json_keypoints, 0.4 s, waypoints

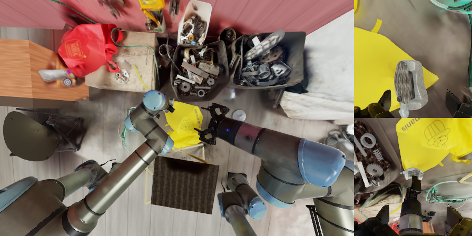R 511 -64 342, 15 59 -79, -97 26 1, 88. L 571 117 93, 0 0 -100, 56 83 0, 83. Camera 548 17 767, -10 3 -100, 7 -100 -3
{"right": {"points": [493.0, -134.9, 437.2, 563.3, -77.4, 342.1, 459.3, -49.9, 342.7]}, "left": {"points": [571.2, 117.0, 212.5, 600.0, 160.1, 92.7, 542.7, 74.5, 92.4]}}

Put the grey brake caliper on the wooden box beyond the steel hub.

{"right": {"points": [493.0, -134.9, 437.1, 563.3, -77.4, 342.1, 459.4, -49.9, 342.6]}, "left": {"points": [562.0, 106.4, 151.9, 584.0, 153.0, 32.0, 540.5, 60.1, 31.7]}}
